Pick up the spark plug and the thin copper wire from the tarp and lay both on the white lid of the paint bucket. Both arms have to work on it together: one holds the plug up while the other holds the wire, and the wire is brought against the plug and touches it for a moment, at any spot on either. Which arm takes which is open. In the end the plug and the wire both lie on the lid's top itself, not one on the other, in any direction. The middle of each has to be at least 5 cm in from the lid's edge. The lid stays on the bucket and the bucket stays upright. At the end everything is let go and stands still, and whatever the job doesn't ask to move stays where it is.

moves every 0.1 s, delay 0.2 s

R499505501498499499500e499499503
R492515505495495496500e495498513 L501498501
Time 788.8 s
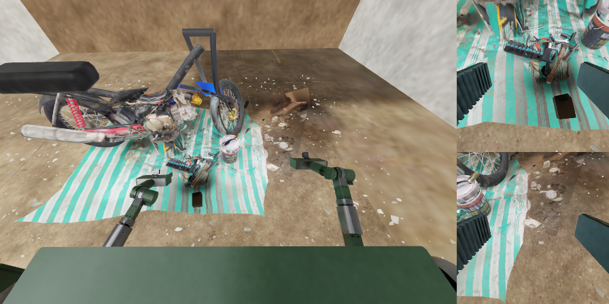C550 R600683389499566575600501500086e605651254 L401703374500570572600498502086e397654238 E500550

R487532506489491492500e491496523 L501498501
R482543507484486490500e487493535
R475548504480481489500e485489543
R471548500477477488500e483485548
R469541495477474488500e482481549
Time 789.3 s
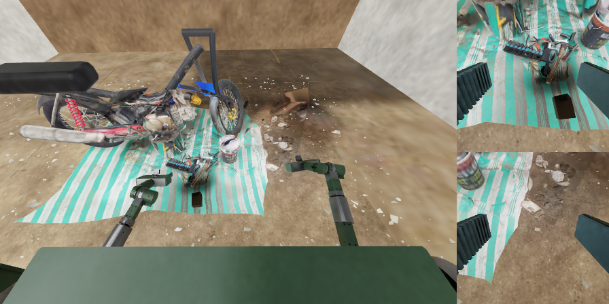C550 R596704390498583556597488522086e601648266 L401703374500570572600498502086e397654238 E500550

R468534489477472490500e482478548
R471525485478472492500e482476545
R475516484480474493500e483476541
R480507484483477495500e486477534
R485501487487483497500e489482526
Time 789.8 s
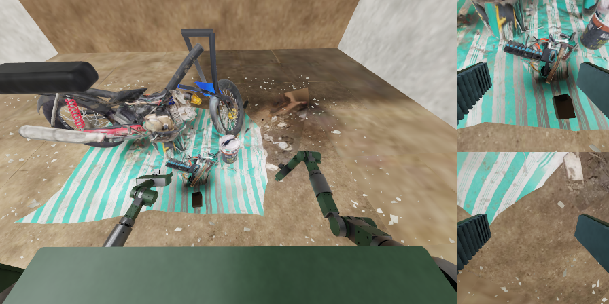C550 R583723381498599513570492571086e593639288 L401703374500570572600498502086e397654238 E500550

R490498494492490499500e493488516
R494497500498496500500e496494507
R496497503
R496498502
R496498502
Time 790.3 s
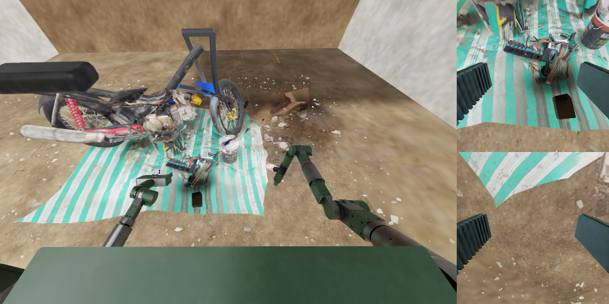C550 R579723378500600500557500582086e590633297 L401703374500570572600498502086e397654238 E500550

R496498503
R496498503
R497498502
hold
hold
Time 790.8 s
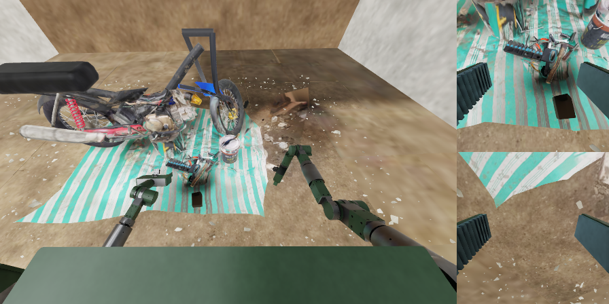C550 R579723377500600500556500583086e590633297 L401703374500570572600498502086e397654238 E500550

B504498505
B509496510
B513494515
B516492517
B517492519
B517492519
B517492519
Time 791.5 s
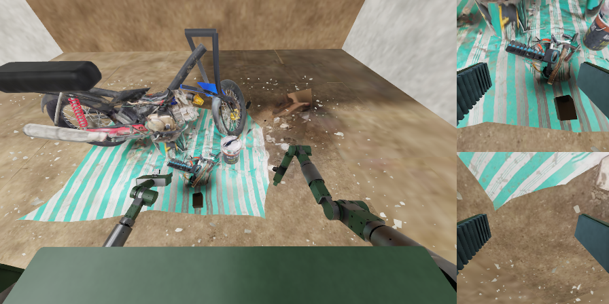C550 R579724377500600500556500583086e590633296 L401703374500570572600498502086e397654238 E500550

B517491519
B517491519
B518491519
B518491519
B518492519
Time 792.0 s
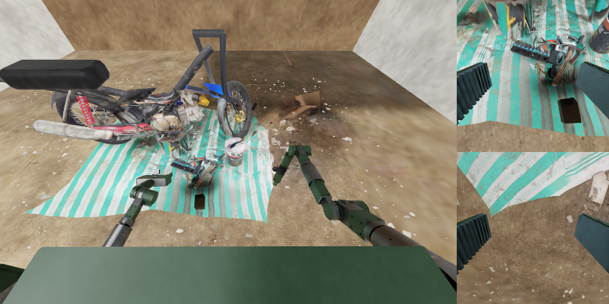C550 R579724377500600500556500583086e590633296 L401703374500570572600498502086e397654238 E500550

B517492519
B517492519
B517491520
B517491520
B517491520
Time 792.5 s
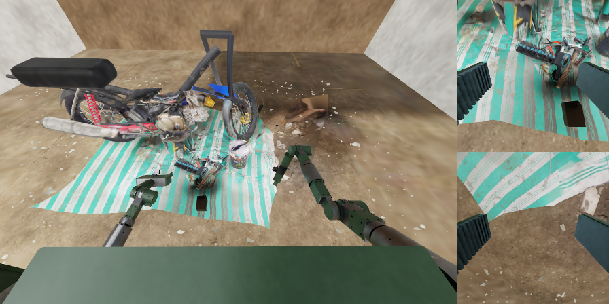C550 R579724377500600500556500583086e590633296 L401703374500570572600498502086e397654238 E500550

B517491520
B517491519
B517491519
B517492519
B517492519
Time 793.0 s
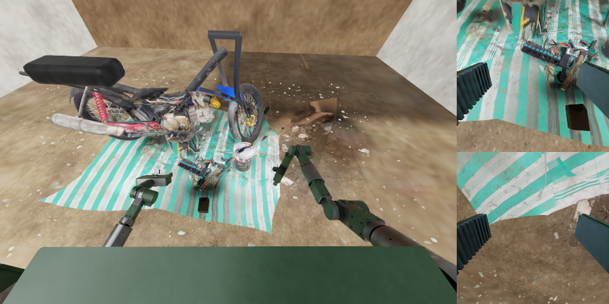C550 R578724377500600500556500583086e590633296 L401703374500570572600498502086e397654238 E500550

B517492519
B517491519
B518491520
B518491520
B518491519
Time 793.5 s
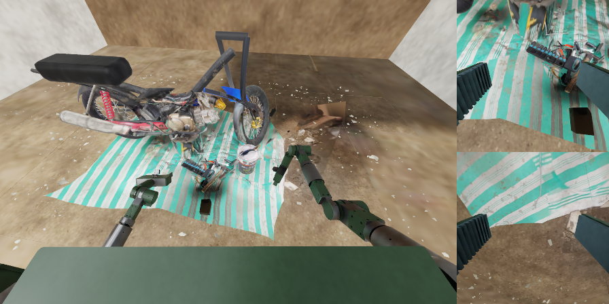C550 R578724377500600500556500583086e590633296 L401703374500570572600498502086e397654238 E500550

B517491519
B517491519
B517491519
B517492519
B517492520
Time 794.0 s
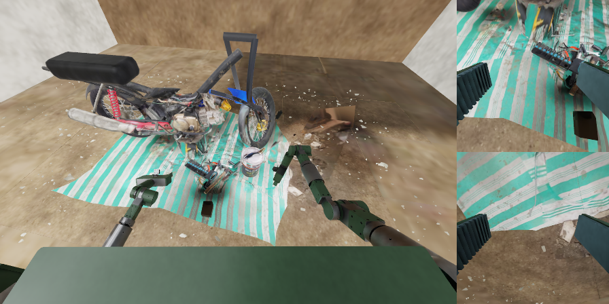C550 R578724377500600500556500583086e590633296 L401703374500570572600498502086e397654238 E500550

B517492520
B517491520
B517491520
B517491519
B517491519
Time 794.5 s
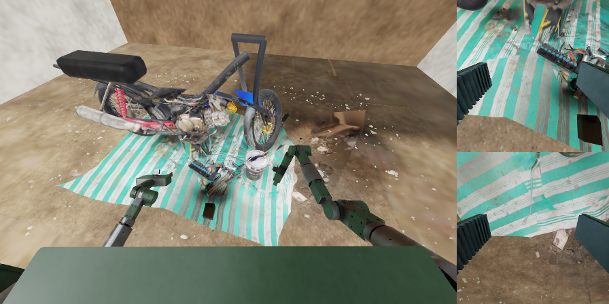C550 R578724377500600500556500583086e590633296 L401703374500570572600498502086e397654238 E500550

B517491519
B517491519
B517491519
B517491519
B517492519
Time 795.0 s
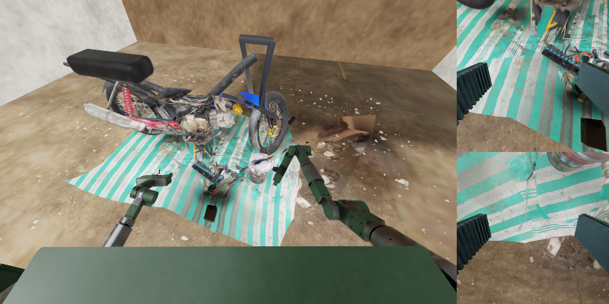C550 R578724377500600500556500583086e590633296 L401703374500570572600498502086e397654238 E500550

B517492519
B517492520
B517491520
B517491520
B517491519
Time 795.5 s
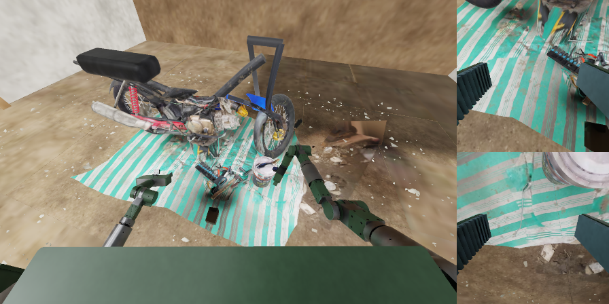C550 R578724377500600500556500583086e590633296 L401703374500570572600498502086e397654238 E500550

B517491519
B517491519
B517491519
B517491519
B516491519
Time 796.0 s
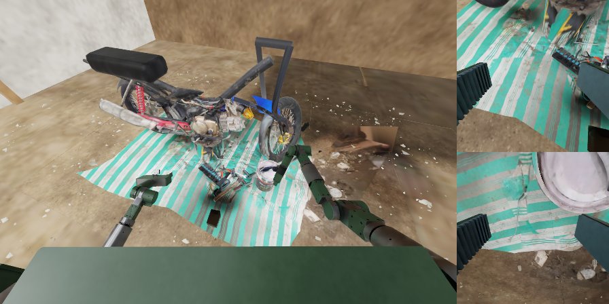C550 R578724377500600500556500583086e590633296 L401703374500570572600498502086e397654238 E500550

B516491520
B516491520
B517491520
B517491519
B517491519
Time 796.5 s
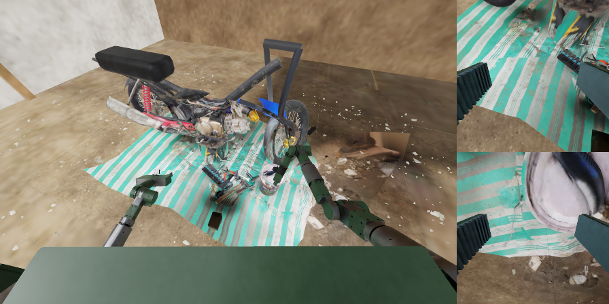C550 R578724377500600500556500583086e590633296 L401703374500570572600498502086e397654238 E500550

B517492519
B517492519
B517492519
B517492520
B518493520
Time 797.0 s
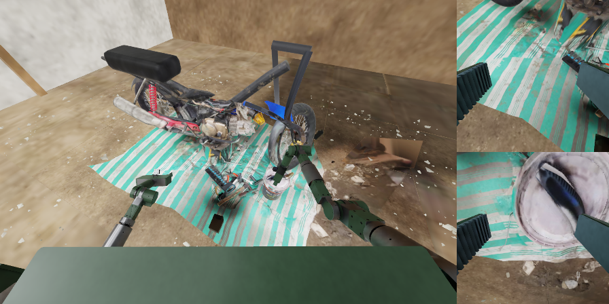C550 R578724377500600500556500583086e590633296 L401703374500570572600498502086e397654238 E500550

B518493520
B518493519
B518493519
B518492519
B517492519
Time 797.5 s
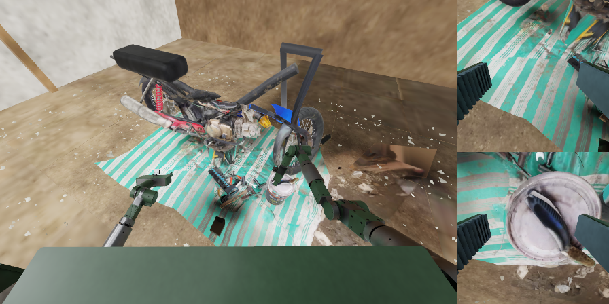C550 R578724377500600500556500583086e590633296 L401703374500570572600498502086e397654238 E500550

B517492519
B517492520
B518493520
B518493519
B518493519
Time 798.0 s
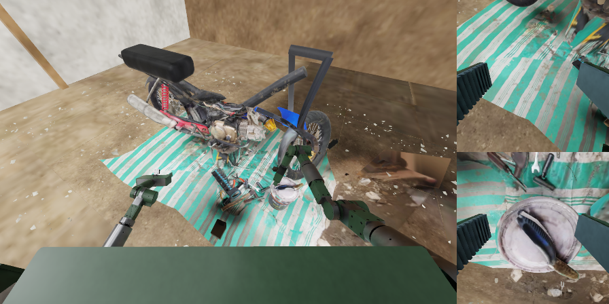C550 R578724377500600500556500583086e590633296 L401703374500570572600498502086e397654238 E500550

B518493519
B518492519
B518492520
B518492520
B517492520
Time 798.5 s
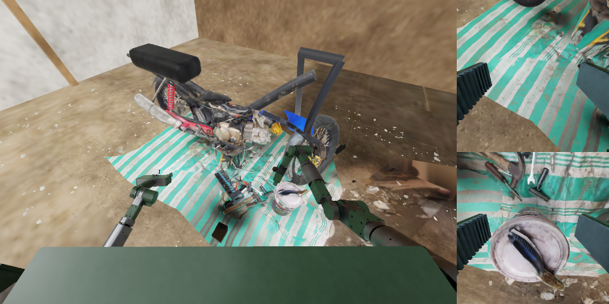C550 R578724377500600500556500583086e590633296 L401703374500570572600498502086e397654238 E500550

B517493519
B517493519
B518493519
B518492519
B518492520
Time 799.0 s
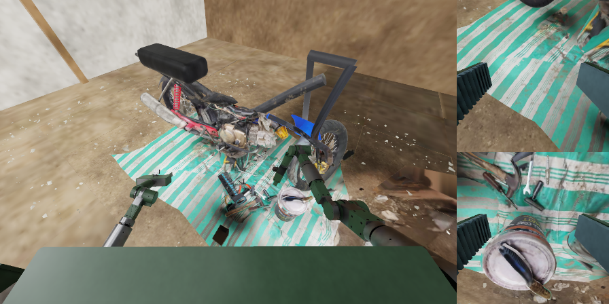C550 R578724377500600500556500583086e590633296 L401703374500570572600498502086e397654238 E500550

B518492519
B513494514
B508497509
hold
hold
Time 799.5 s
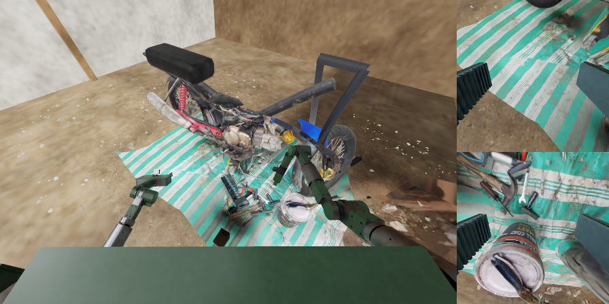C550 R578724377500600500556500583086e590633296 L401703374500570572600498502086e397654238 E500550

hold
hold
hold
R500505501500500500460 L505503499499503501460
R499510502500500500460 L510505498498507501460
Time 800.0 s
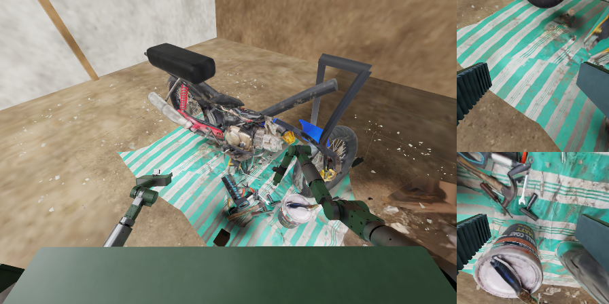C550 R578724377500600500556500583086e590633297 L401703374500570572600498502086e396654238 E500550

R499512503500500500468 L513506497498508501460
R499511504500500500486 L510506497498507502474
R499511503500500499494 L511506496498507502487
R499511503 L511506497499507501495
R499511503 L511507497498508501500
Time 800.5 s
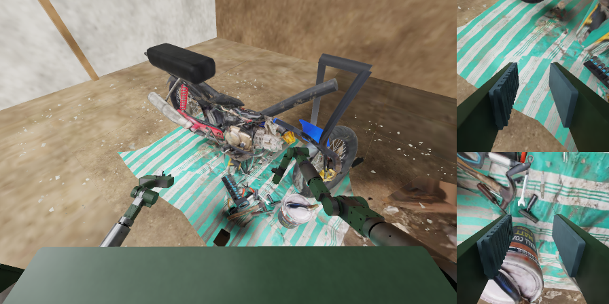C550 R578730378500600499556500583039e589630300 L407706373507572569599500489028e391653239 E500550

R499511504 L511506496498508502500
R499511504 L511505497498507502500
R499510504 L511506497498507501500
R499510504 L511506497498508501500
R499510504e497470526 L511506497498508502500
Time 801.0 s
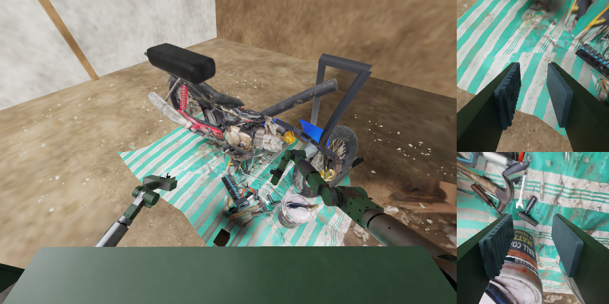C550 R577736379501600499556500583039e588624307 L414709371515574565597502475026e385652242 E500550

R499509506501500500500e497490515 L511506497499507502500
R499511505 L511507497499507501500
R499513503 L511508497498508501500
R499513503 L511507497498508502500
R499513503501499500500 L511507497498507502500
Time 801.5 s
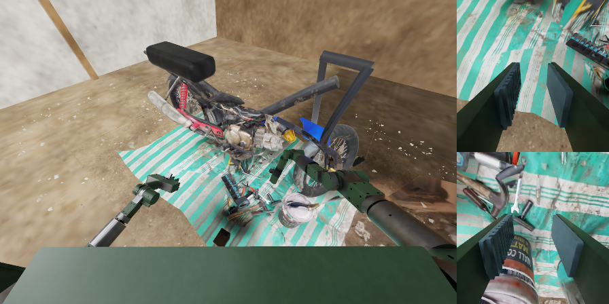C550 R577737382501600501556499583038e587615314 L420708369522577560592503462026e379650246 E500550

R499513503 L511507497498507501500
R498512503e499520498 L511506497498507501500
R499514503e499523497 L510509497498507502500
R499514502 L511507498499508502500
R499514502 L511507497499508502500
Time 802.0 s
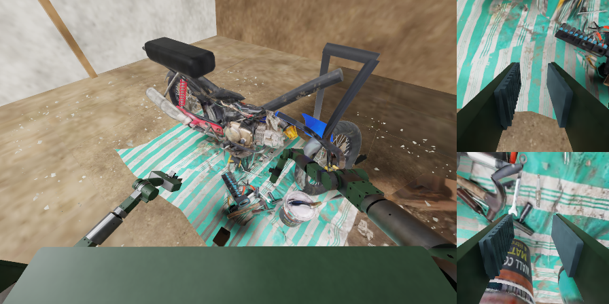C550 R576735384501600502556498583038e586615315 L426704367527580553586504449026e374647251 E500550

R499513503 L511507497498507501500
R499513503 L512507497498507501500
R499513503500500499500 L511507497498508502500
R499514502 L511508497498508502500
R499513503 L511507498498507501500
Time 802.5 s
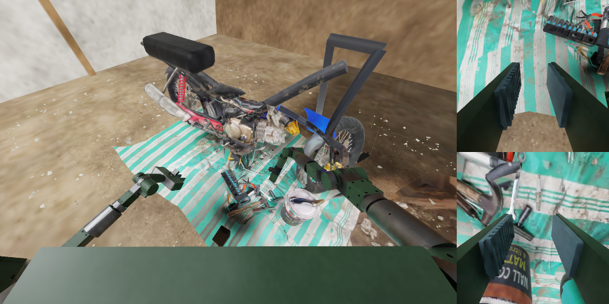C550 R575734384501600501555498583038e586614315 L432699365532582546578505437026e370645258 E500550

R499513503 L511507498498507501500
R499513503 L511507497499508502500
R499513503 L511507497499508502500
R499513503501500500500 L512507497498507501500
R499514503e500518497 L512507498498507501500
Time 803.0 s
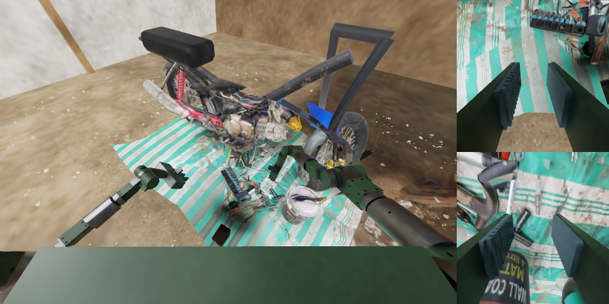C550 R575732386501600501555498583038e585613316 L438694364536585539568505427026e368641265 E500550

R499512503e501522497 L511506497498508501500
R499514503 L511507497498508501500
R499514503 L511507498499507502500
R499513503501499499500 L511507498499507502500
R499508502 L507504499499504501500
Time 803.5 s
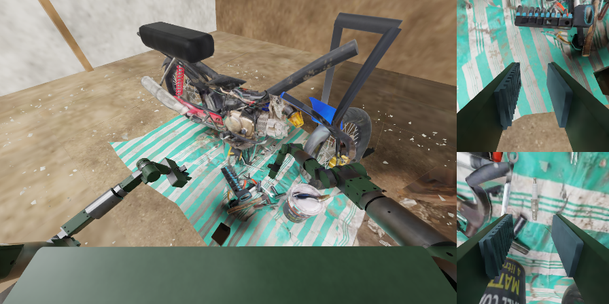C550 R574730387502600502555497584038e584612316 L444689362539587531557504418026e368638272 E500550

R498506502e501511500 L506503499499504501500
R499508503e504518499 L507505497499505501500
R500510501 L507505498499505500500
R501508501 L506504499499504501500
R499506503 L507503499499504501500
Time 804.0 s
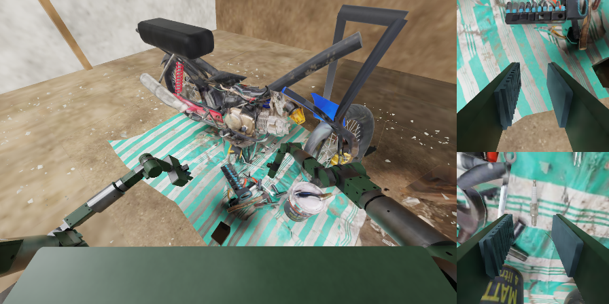C550 R574731387502600502554497584038e584612317 L447687361540588525549503413026e368637278 E500550

R499507503 L507504498499504501500
R500507501 L505504499499503501500
R500506501 L505503499499503500500
R499505502 L504503499499503500500
R499505501 L504503499500503501500
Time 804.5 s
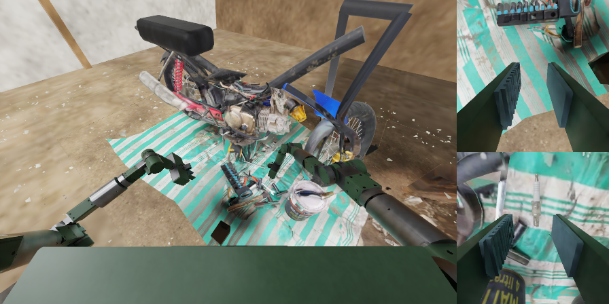C550 R574729388503600503555496583038e583609318 L450684360540589521543502410026e370634281 E500550

R500504501e497509498 L504502499
R500504501 L504503499499502500500
R500504501 L504502499499503500500
R499505501 L503502499
R499505502e496510498 L503503499500502501500
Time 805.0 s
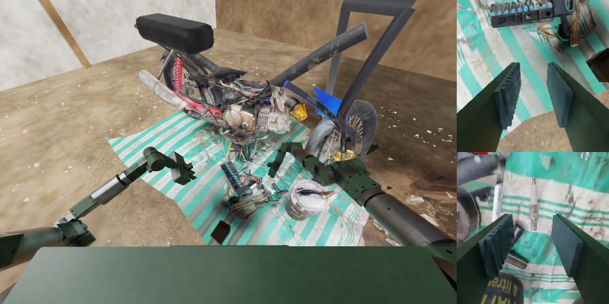C550 R574729389502600503555496583038e583610318 L452683359540590518539501408026e370634284 E500550

R500504501 L504502499499503501500
R500505501 L504503500
R499504501 L504502500499502500500
R500504501 L504503499499503500500
R500503501 L503502499
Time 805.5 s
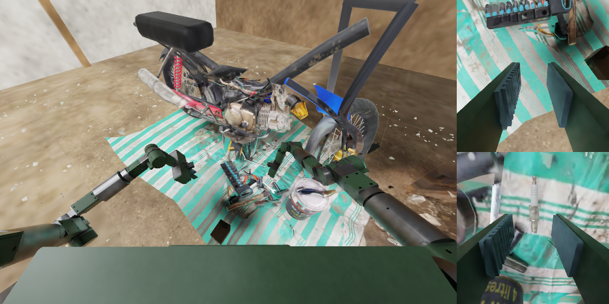C550 R574728389502600502555497583038e582610318 L454681359540590515535500406026e371633286 E500550

R500502501
hold
hold
hold
R500505501
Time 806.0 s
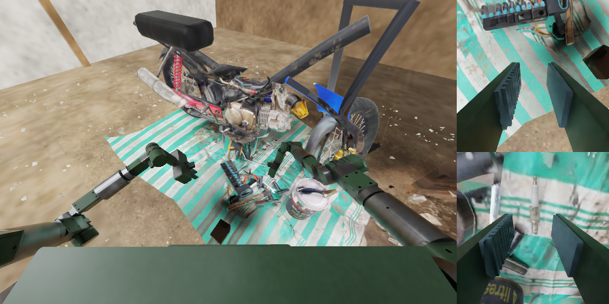C550 R574728389502600503555497583038e582610318 L455680359540590514534500406026e372633288 E500550

R500510501
R501512500500500500492
R501512500500500500492
R501511501e503518498 L500497500
R501512501e503518497 L499498500
R501508500 L500497500
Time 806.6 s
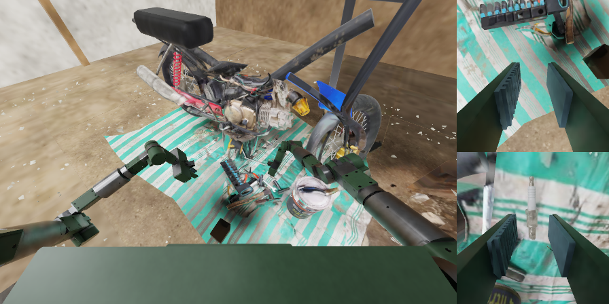C550 R574726391502600503554496584031e582608318 L456676358540591514533500406026e372631289 E500550

R501507500 L500496500
R500507500 L500495500
R500508500 L500496500
R501507501 L500496500
R501507501
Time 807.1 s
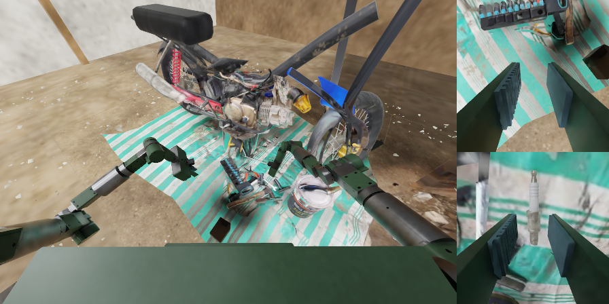C550 R574727390503600503555496583031e582609318 L456672358540591514533500406026e372630290 E500550

R500506500 L500498500
R500505500 L500497500
R500505501 L500498500
R501505500 L500498500
R501506500
